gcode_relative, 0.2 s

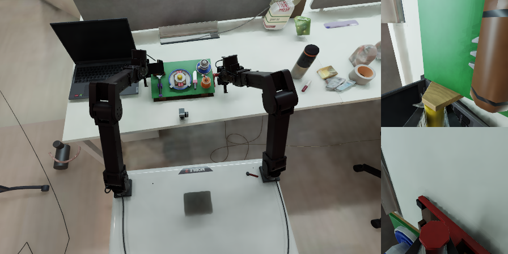R 520 -170 55, 70 17 -69, -70 0 -71, 18. L 590 202 78, 75 -1 -66, -66 0 -75, 18. Camera -198 31 886, 46 -3 -89, -10 -100 -2

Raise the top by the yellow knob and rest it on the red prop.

T1 G91 G1 X0.1 Y2.9 Z-0.1 A0.0 B-0.2 C1.0 S0.0
T2 G91 G1 X-11.2 Y-0.3 Z18.9 A0.0 B0.0 C0.0 S0.2
